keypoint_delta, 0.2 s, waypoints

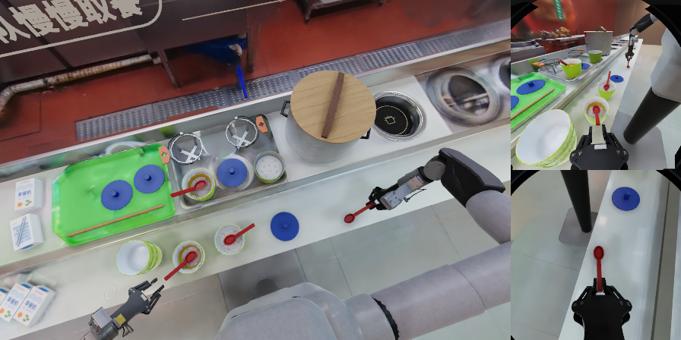R 432 894 181, -43 86 -26, -53 0 85, 12. L -306 823 -85, 58 50 65, 75 1 -67, 24. Camera 845, 0 94 34, 100 0 0

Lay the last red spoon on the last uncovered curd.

R500491500494501511506501491 L500500500497500503503500497
